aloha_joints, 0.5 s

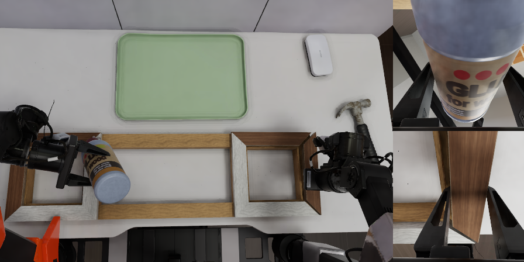R joints -8 87 -51 49 2 -6, 193 -355 55, 7 0 -100, -4 -100 0, 37. L joints -1 105 -75 80 -64 -34, 217 169 167, -18 -91 -39, 80 -36 47, 67. Camera 146 1 873, 21 -6 -98, -2 -100 6
[-0.023, 1.829, -1.305, 1.402, -1.126, -0.591, 0.71, -0.144, 1.515, -0.898, 0.850, 0.034, -0.112, 0.39]

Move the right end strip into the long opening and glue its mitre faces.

[-0.023, 1.829, -1.305, 1.402, -1.126, -0.591, 0.50, -0.145, 1.500, -1.047, 1.012, 0.034, -0.113, 0.15]
